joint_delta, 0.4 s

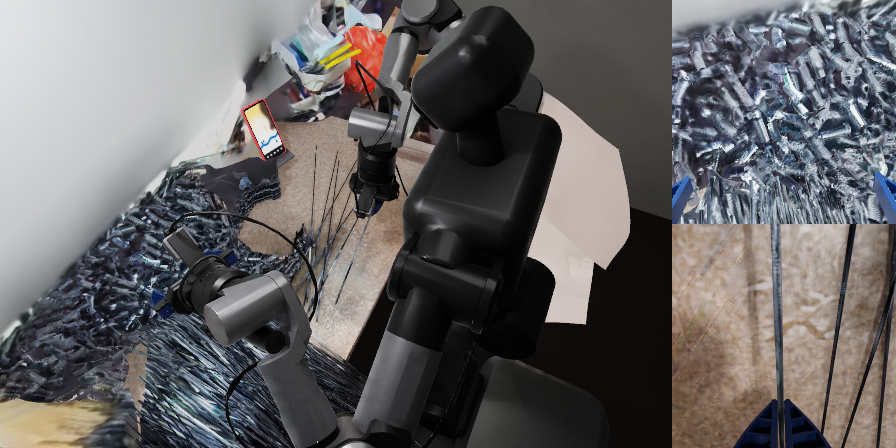R joints -101 -60 99 -135 98 -66 91, 237 -132 65, 1 0 -100, 99 12 1, 3. L joints -2 60 26 -133 -118 -71 -102, 440 322 250, 80 -21 -57, -26 -97 -1, 102. Camera -35 625 1031, 27 -55 -79, -89 -45 0

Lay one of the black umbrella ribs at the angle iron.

R566472507417591483579497
